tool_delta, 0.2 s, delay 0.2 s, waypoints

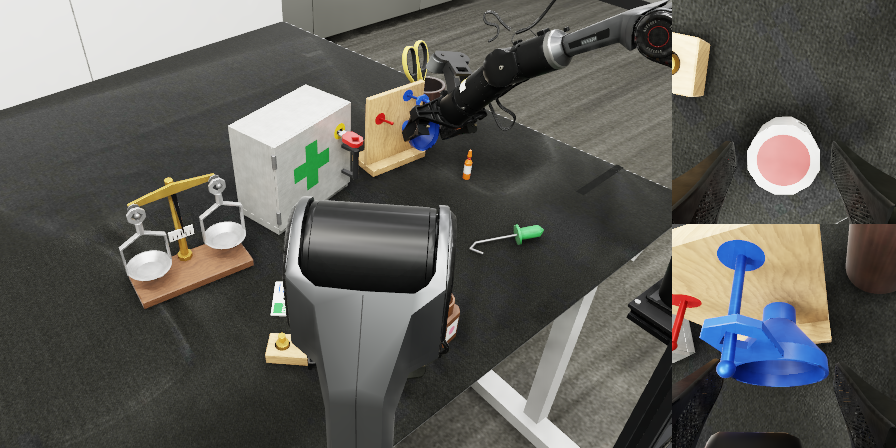R 167 591 986, -46 78 42, 85 26 46, 83. L 41 657 483, -4 97 25, 99 1 11, 67. Camera 685, 0 64 77, 100 1 0

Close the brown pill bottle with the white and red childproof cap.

R500500499500500499501 L500500500501500500469
